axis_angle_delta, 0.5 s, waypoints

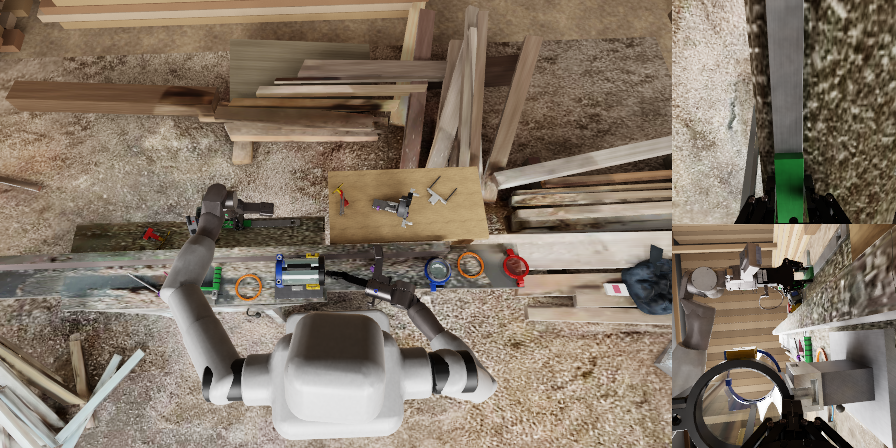R 294 24 121, 33 94 -9, -7 -7 -100, 0. L 519 349 16, -1 1 -100, -100 0 1, 24. Camera 55 -8 1349, 32 0 -95, -3 -100 -1

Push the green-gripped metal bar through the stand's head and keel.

right position: 0.0 0.0 0.0; rotation: 0.42 0.50 0.76 0.8
left position: 0.1 0.1 2.3; rotation: 0.79 -0.61 -0.04 0.1; gripper: 0.0
